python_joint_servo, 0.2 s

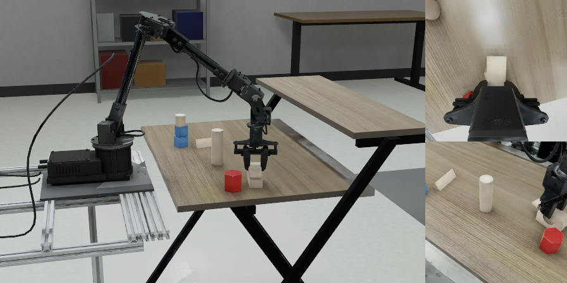R joints -19 21 15 2 54 -93, 321 -105 45, 2 0 -100, 96 -28 1, 28. Camera -15 -1299 494, 18 93 -30, 98 -19 0
arm.servo_j([-0.339, 0.362, 0.260, 0.036, 0.950, -1.631])
arm.gripper.move(0.028)

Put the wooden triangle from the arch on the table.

arm.servo_j([-0.302, 0.310, 0.238, 0.035, 1.024, -1.582])
arm.gripper.move(0.000)
